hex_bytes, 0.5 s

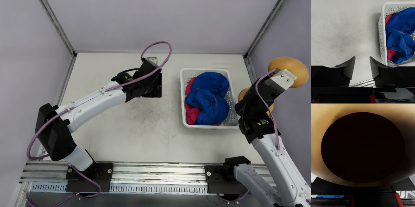R 430 535 373, 79 3 61, 61 2 -79, 22. L -9 650 435, 25 73 63, 97 -18 -18, 51. Camera 846, 0 87 50, 100 0 0

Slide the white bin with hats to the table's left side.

5C5ABF8D45057E4829FFF74FAE2A298757AD75C75E
